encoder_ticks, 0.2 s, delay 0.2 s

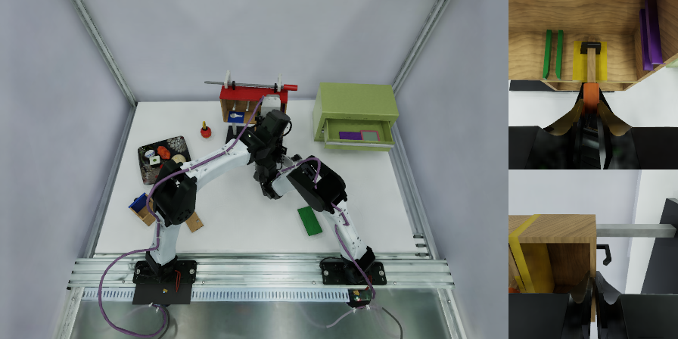R joints 43 133 67 66 64 90, 482 -43 118, 93 -36 1, 1 0 -100, 5. L joints -47 117 100 -19 -35 -25, 443 -37 189, 88 -9 -47, -9 -100 4, 14. Camera -174 2 951, 51 1 -86, 1 -100 -1
2534,3558,2805,2804,2778,3070,5,1512,3381,3187,1832,1649,1763,14

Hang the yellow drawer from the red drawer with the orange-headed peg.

2534,3558,2805,2804,2778,3070,0,1520,3395,3213,1816,1656,1771,0
